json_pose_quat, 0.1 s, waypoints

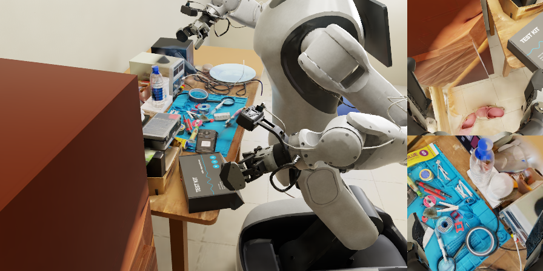R 333 -403 271, 67 41 -61, 54 -84 2, 121. L 243 397 266, 79 -35 -50, -49 -85 -18, 113. Camera 349 1063 786, -5 -84 -54, -100 6 0
{"right": {"position": [0.333, -0.403, 0.271], "rotation": [0.113, -0.861, -0.256, -0.424], "gripper": 0.121}, "left": {"position": [0.243, 0.397, 0.266], "rotation": [0.050, 0.824, -0.267, 0.498], "gripper": 0.113}}

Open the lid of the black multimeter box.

{"right": {"position": [0.327, -0.390, 0.269], "rotation": [0.113, -0.861, -0.261, -0.421]}, "left": {"position": [0.236, 0.388, 0.257], "rotation": [0.042, 0.814, -0.290, 0.501], "gripper": 0.107}}
